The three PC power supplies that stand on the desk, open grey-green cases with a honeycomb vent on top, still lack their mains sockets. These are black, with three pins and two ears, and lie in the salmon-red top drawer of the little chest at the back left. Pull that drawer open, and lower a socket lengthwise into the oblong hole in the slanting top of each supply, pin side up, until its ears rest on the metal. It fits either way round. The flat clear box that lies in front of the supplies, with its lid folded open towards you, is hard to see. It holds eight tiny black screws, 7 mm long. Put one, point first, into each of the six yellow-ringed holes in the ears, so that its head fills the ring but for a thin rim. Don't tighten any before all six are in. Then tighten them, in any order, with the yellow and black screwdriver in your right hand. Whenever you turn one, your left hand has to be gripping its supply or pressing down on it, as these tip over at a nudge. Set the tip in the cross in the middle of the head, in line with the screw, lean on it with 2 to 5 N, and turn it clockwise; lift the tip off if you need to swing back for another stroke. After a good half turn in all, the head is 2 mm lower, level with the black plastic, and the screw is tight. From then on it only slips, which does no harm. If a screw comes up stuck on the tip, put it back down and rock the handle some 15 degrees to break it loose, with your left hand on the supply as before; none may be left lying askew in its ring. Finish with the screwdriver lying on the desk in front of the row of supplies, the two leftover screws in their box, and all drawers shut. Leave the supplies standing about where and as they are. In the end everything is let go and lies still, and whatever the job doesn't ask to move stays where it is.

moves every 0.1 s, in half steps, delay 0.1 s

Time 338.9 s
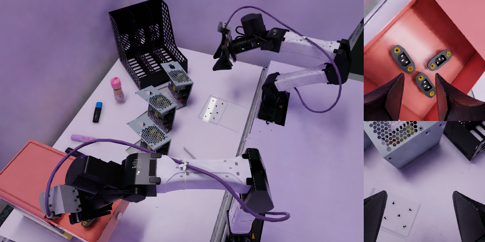C553 R533691467409541504510513599083 L437675311431572492460472587038

L513524465476424465500
L519512464470430473500
L525504462467436478500
L524498465467446486500
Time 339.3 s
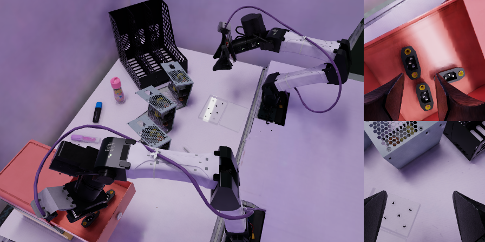C553 R533691467409541504510513599083 L436679309449579466433489574038

L518492468469454492500
L510500475477466498500
L498506484483476505500
L503514489490486501500
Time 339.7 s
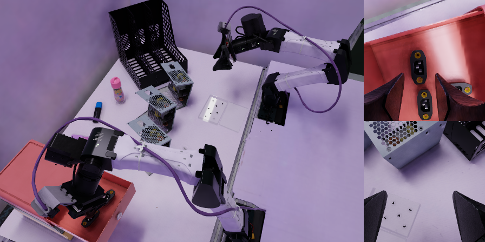C553 R533691467409541504510513599083 L436681307458576451423499563038

L508520492493492498500
L506518492493494498500
L504512493494496500500
L500498494495496503500
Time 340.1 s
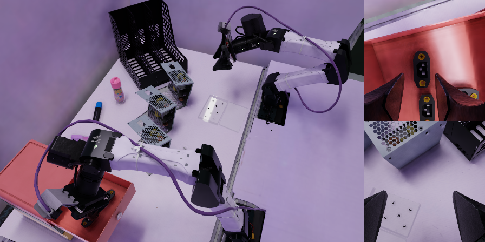C553 R533691467409541504510513599083 L437684307461577449422502562038

L498494494495496505500
L500492494495496505500
L500492494495496505500
L503490495497496505500
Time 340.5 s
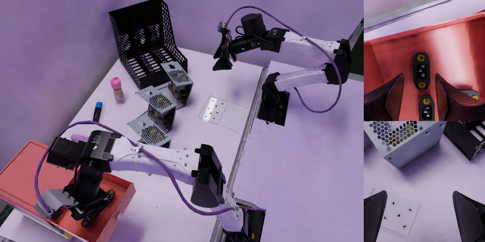C553 R533691467409541504510513599083 L436685307461576448421502562038

L501488498497496505500
L501488498
L502488499
L502490499
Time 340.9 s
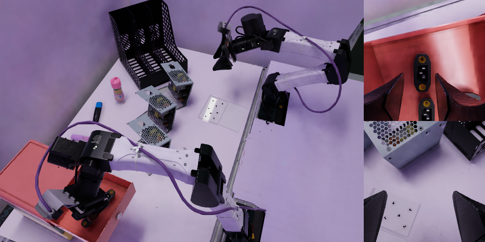C553 R533691467409541504510513599083 L436685306461575447421502561038

L502490499
L502490499
L502490501
L502492501
L502494499
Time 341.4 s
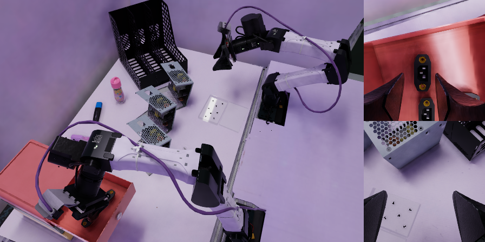C553 R533691467409541504510513599083 L436684306461575446420502560038

hold
hold
hold
hold
hold
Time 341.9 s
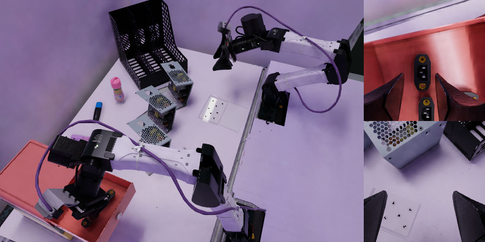C553 R533691467409541504510513599083 L436683306460575446420501560038

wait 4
L497512503
L497522503
L495528505
L495530505
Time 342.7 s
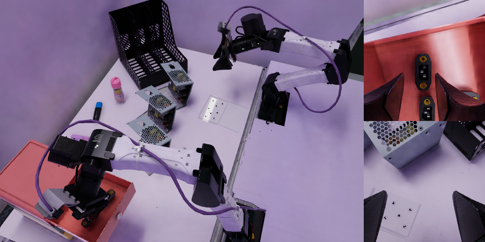C553 R533691467409541504510513599083 L437684306461575446420502560038

L493530504
L491530505
L493532504
L493532506
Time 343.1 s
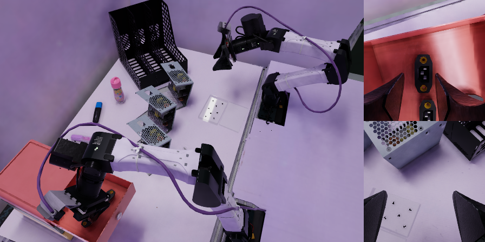C553 R533691467409541504510513599083 L437687306462575446420502560038

L493530506
L493522506
L493516506
L493514506
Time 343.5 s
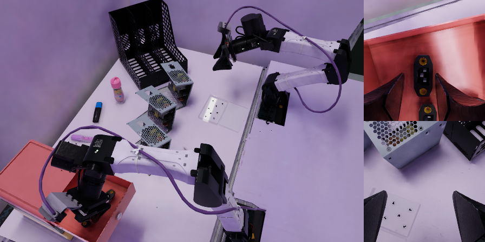C553 R533691467409541504510513599083 L437689306462575446420503560038

L495512503
L497514503
L497512503
L497508503
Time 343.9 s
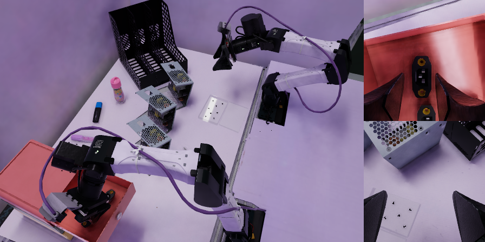C553 R533691467409541504510513599083 L436690306461575446420502560038

L497502503
hold
hold
hold
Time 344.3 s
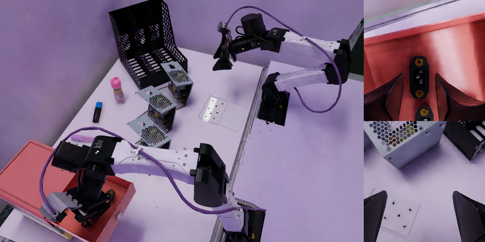C553 R533691467409541504510513599083 L436690307460575447420501561038

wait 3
L502502499499498498494
L502502499499498498494
L502502499499498498488
L502502499499500498488
L502502499499500498488
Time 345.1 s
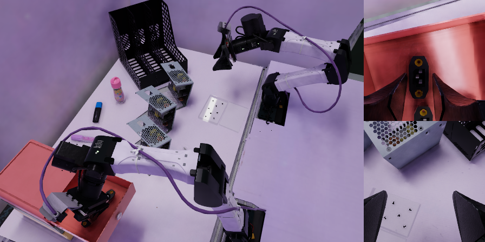C553 R533691467409541504510513599083 L436690307460575447420500560025

L502502499499500498488
L502502499499500498494
L502502499499500498494
L502502499499500498494
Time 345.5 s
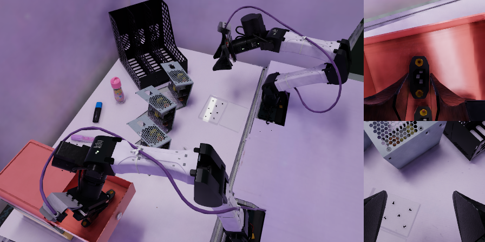C553 R533691467409541504510513599083 L436690307460575447420500560024

L502502499499500498504
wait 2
L528454497497504482500
L554406494496508468500
L543372536498530476500
L535380576500552484500
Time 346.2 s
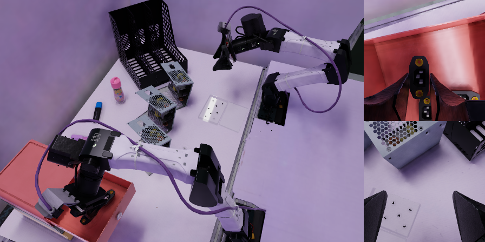C553 R533691467409541504510513599083 L437676307460575447421502561024

L529424625499574490500
L513452656499586496500
L515478662497590497500
L514472660499590504500
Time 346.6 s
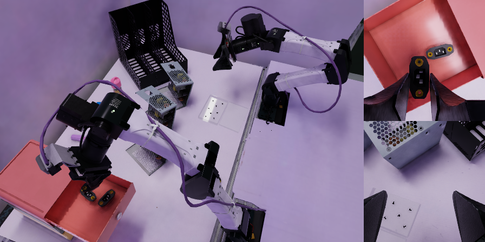C553 R533691467409541504510513599083 L441666328447576463448506585024

L517466657499590513500
L515462657501590520500
L515470662502590524500
L512480667503590526500
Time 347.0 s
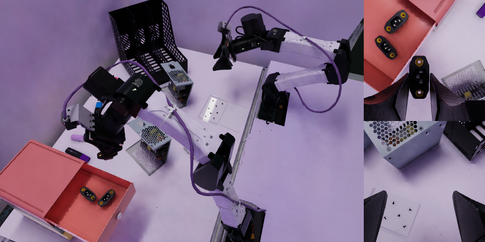C553 R533691467409541504510513599083 L447665348437576483483509598024

L510492669503590528500
L509498674504590530500
L513506672504588532500
L515508670505588536500
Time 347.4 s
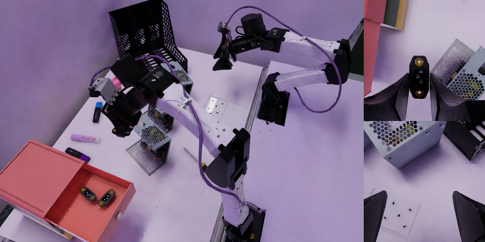C553 R533691467409541504510513599083 L453669371432573508525513596024

L514514654507578533500
L514512635511570532500
L507506610512554530500
L504504590513544525500
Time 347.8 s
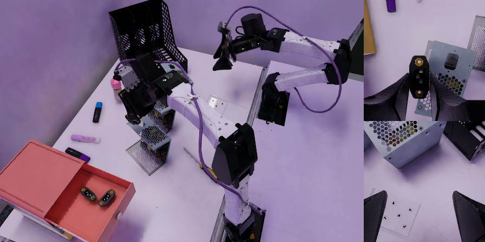C553 R533691467409541504510513599083 L459679390435570528556519580024

L503498572514536521500
L502496560515530517500
L505504542509524510500
L509510533506520507500
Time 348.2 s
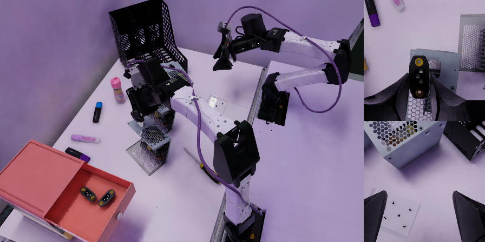C553 R533691467409541504510513599083 L461686397438569537567523570024

L512516520502516501500
L513524511499512498500
L507518511501508498500
L503514512501508498500
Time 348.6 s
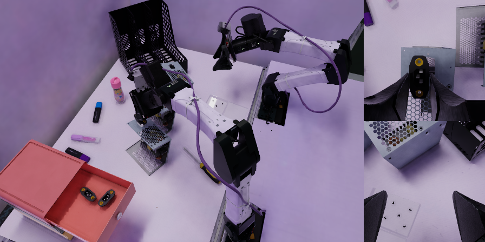C553 R533691467409541504510513599083 L463690397440571537570524567024

L501510512502508499500
L502510514504508499500
L500508515504508499500
L500508515504508501500
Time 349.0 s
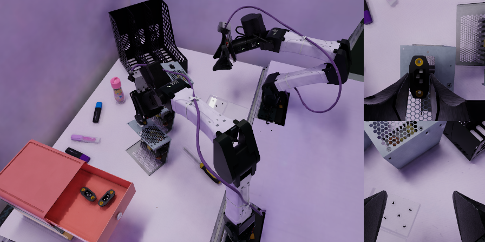C553 R533691467409541504510513599083 L464690397440572536570524567024

L500506515504506501500
L500506515504506501500
L498504515504506501500
L498502515504504501500
L495498514505504503500
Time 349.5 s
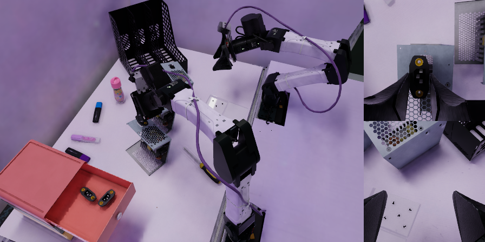C553 R533691467409541504510513599083 L464691398442572537572523566024

L496500509
L497502505
hold
hold
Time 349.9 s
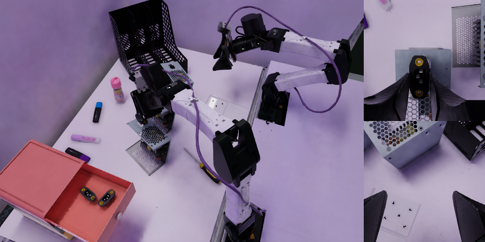C553 R533691467409541504510513599083 L464691399442571540572523565024

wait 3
L499504502
L497510505498500499500
L498510507
L497508505
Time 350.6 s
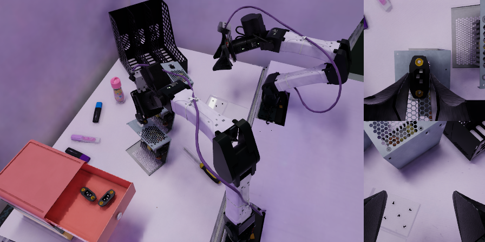C553 R533691467409541504510513599083 L464692399442571540573523565024

L497498503
L497492503
L499490502
L499490502
L498490501
L496490501
L496490501
L496490501
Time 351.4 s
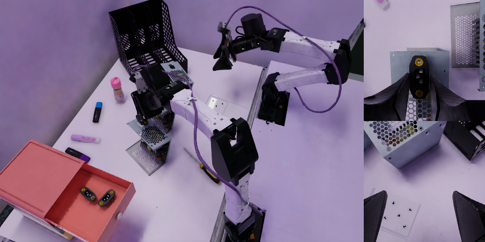C553 R533691467409541504510513599083 L464693400442572539573523564024

L498494499
hold
L501504496
L501504496
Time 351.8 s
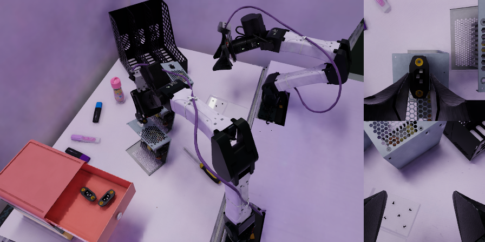C553 R533691467409541504510513599083 L463692400442571539573523565024

L499504496
L501504496
L501504496
L501504498
L501502498
L501502498
L501504498
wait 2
L500512500497500497500
L498522501
L498528501495500495500
L499524502
L499520502
L501518502497500497500
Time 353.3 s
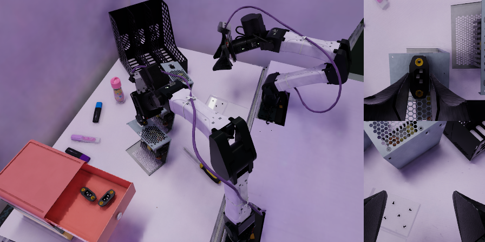C553 R533691467409541504510513599083 L463695400443573538573524564024

L498514499
L495514495500498500500
L494516493
L495518495
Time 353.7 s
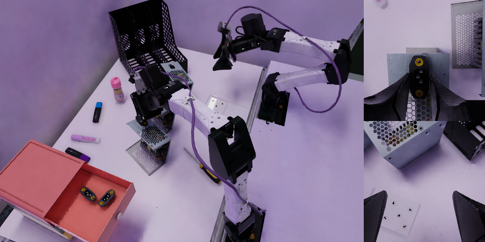C553 R533691467409541504510513599083 L463696400443573537573524564024

L495514497
L498510499
L498508499
L498508501
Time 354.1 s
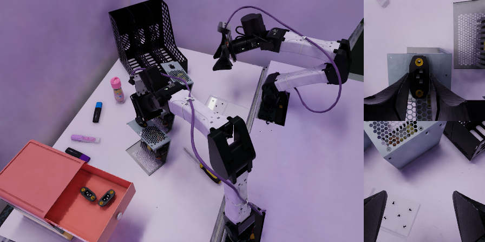C553 R533691467409541504511513599083 L463697400443573536572525565024

L498506501
L498506501
L498506501
hold
hold
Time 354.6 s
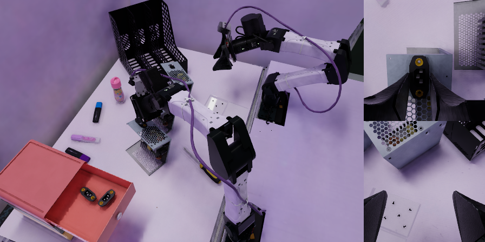C553 R533691467409541504511513599083 L463698400442573536572525565024

hold
L500500500501500498515
L500500500501500498515
L499500498500500500513
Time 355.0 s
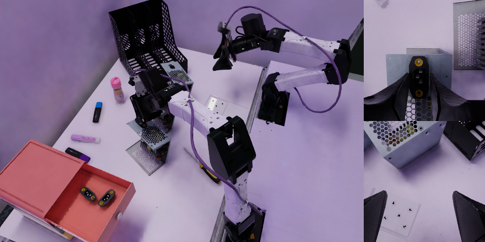C553 R533691467409541504511513599083 L463698400443573537573524565031

hold
hold
L502496501
L502496501
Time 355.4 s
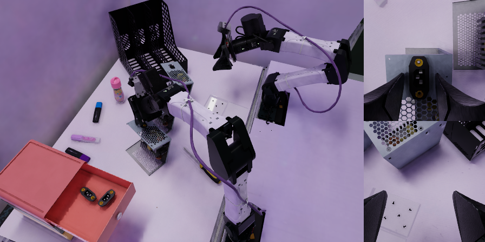C553 R533691467409541504511513599083 L462698400443573537573523565038

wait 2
L522458473495500491500
L541420445489502482500
L527376422497502480500
L505340412510502483500
L475336391522500488500
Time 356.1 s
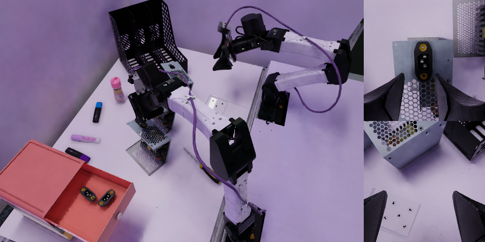C553 R533691467409541504511513599083 L464686394447577536574520565038

L463352379524502489500
L457378377528504495500
L452392382531508500500
L441412379534508510500
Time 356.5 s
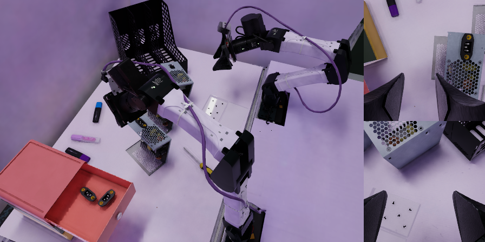C553 R533691467409541504511513599083 L453668376445572541569512572038

L431418376536510519500
L431448374534508526500
L429476374531508529500
L443510395523506525500
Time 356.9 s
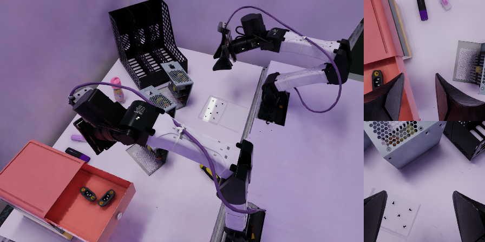C553 R533691467409541504511513599083 L441661351438564547563504577038

L448522415521506523500
L462526444516508521500
L471520460513508519500
L478506473510508520500
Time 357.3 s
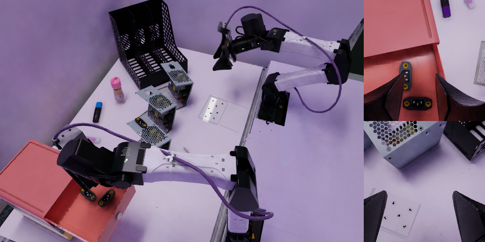C553 R533691467409541504511513599083 L433672333434558548559500581038

L482500480507508519500
L488498485507508519500
L488500487507508517500
L492506492506506515500
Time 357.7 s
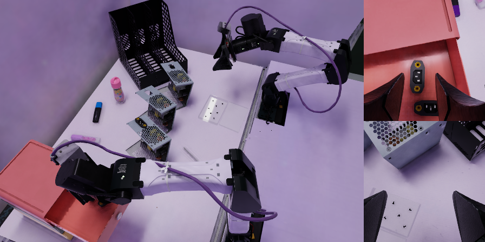C553 R533691467409541504511513599083 L431678328432556548558500581038

L494510493506506513500
L502512499505506509500
L507512502503508505500
L505496505503508505500
